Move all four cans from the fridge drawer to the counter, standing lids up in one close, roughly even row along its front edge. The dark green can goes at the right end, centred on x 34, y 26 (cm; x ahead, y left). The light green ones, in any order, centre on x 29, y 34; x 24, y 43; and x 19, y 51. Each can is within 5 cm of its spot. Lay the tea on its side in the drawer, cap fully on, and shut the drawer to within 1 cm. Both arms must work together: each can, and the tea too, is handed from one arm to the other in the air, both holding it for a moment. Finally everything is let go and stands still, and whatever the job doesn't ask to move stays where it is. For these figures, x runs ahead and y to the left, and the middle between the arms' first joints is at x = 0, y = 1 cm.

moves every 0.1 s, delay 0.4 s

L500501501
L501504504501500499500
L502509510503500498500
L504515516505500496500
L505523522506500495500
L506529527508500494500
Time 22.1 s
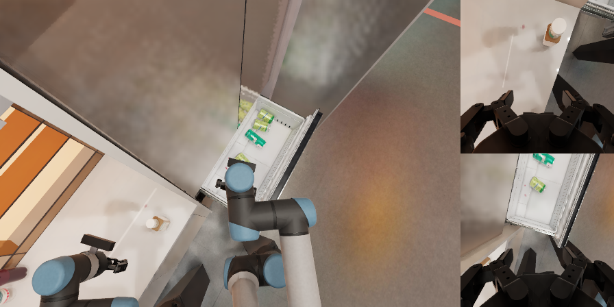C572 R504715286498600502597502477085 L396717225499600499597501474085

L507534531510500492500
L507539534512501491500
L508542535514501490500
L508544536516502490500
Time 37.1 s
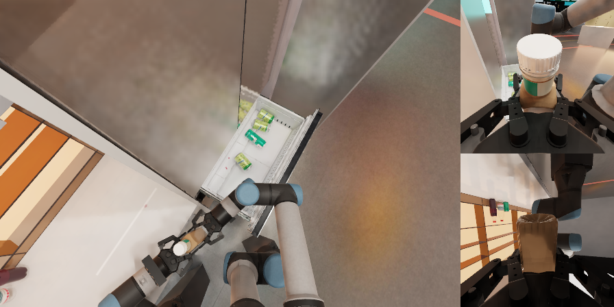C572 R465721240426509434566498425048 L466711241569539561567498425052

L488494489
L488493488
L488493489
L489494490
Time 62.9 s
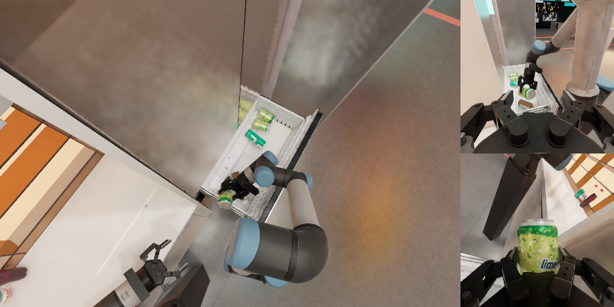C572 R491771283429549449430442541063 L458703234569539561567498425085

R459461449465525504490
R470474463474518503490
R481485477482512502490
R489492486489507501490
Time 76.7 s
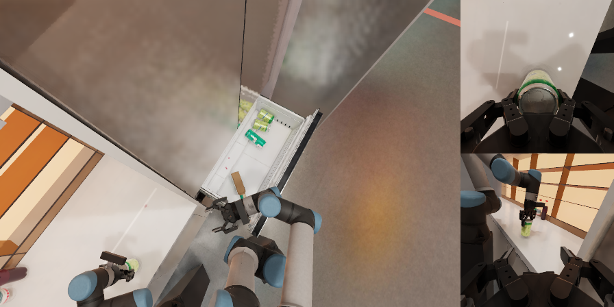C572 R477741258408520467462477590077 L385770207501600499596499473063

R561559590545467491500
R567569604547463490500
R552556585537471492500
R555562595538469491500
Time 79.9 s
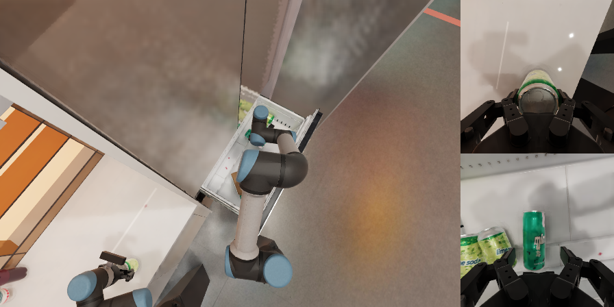C572 R539825386502600498439500421077 L384770208500600500596499473063

R501522503
R501564508500501500500
R501585510
R501575508
R500554505
R500531502
R500516501
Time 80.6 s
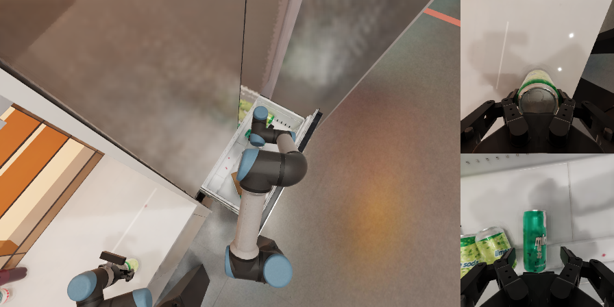C572 R539831387502600498439500421077 L384770208500600500596499473063

R500508500
R500503500
hold
R500498500
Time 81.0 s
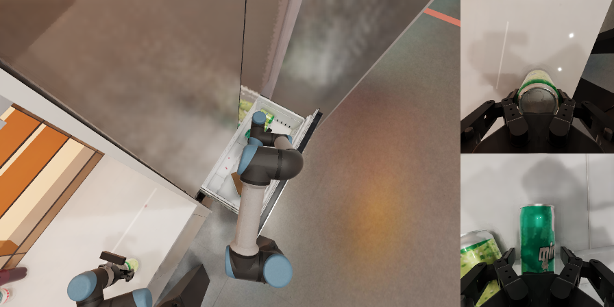C572 R539846389502600498438500421077 L384770208500600500596499473063

R500497500
R500497500
R500497500
R500497500
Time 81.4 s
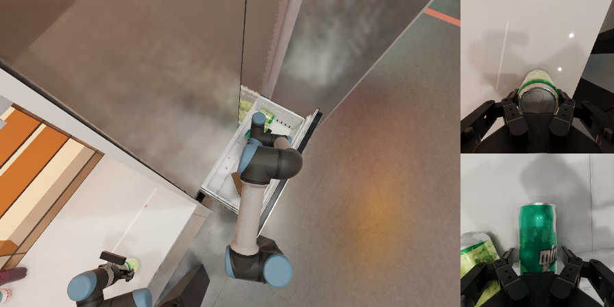C572 R539848389502600498438500422077 L384770208500600500596499473063

R500497500
R500497500
hold
hold
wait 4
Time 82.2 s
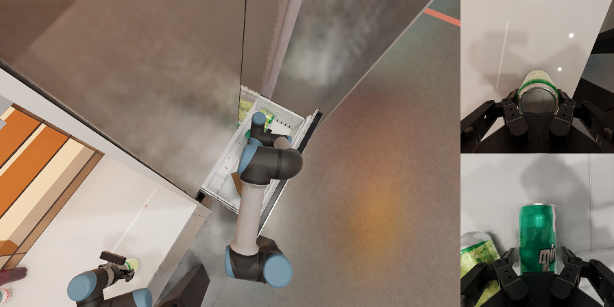C572 R539847389502600498438500422077 L384770208500600500596499473063

R500501500500501500464 L500499500500500500522
R500500500500501500464 L500499500500500500522
R500500500500501500464 L500499500500500500522
L500498501500500500522
R500499500500500500476 L500498501500500500518
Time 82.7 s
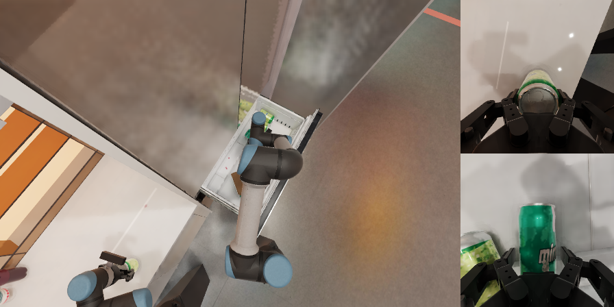C572 R539847389502600498438500422077 L384770208500600500596499473063

R500499500500500500485 L500497501
R500493500500500500485 L500492501
R500488500500500500485 L500486501
R500482501 L500481501
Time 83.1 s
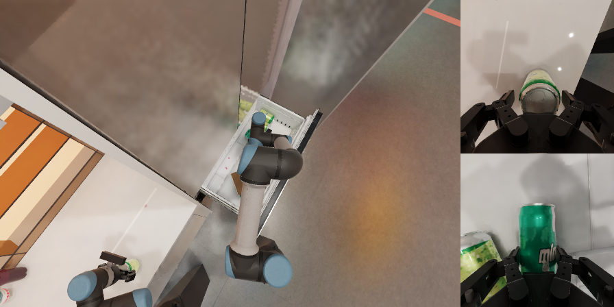C572 R539847389502600498437500422056 L384770208501600499596499473084

R500478501 L500478501
R500476501 L500476501
R500476501 L500475501
R500475501 L500474501
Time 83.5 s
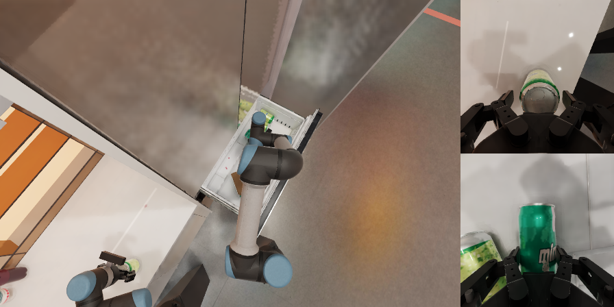C572 R539846389502600498437500422056 L384769208501600499596499473085

R500478501 L499477501
R500483501 L499483500
R500489501 L499489500
R500493501 L500494500
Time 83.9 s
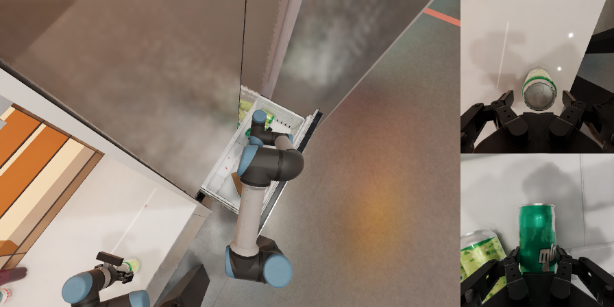C572 R539841389502600498437500422056 L385763208501600499596499473085

R500496501 L500497500
R500498501
hold
hold
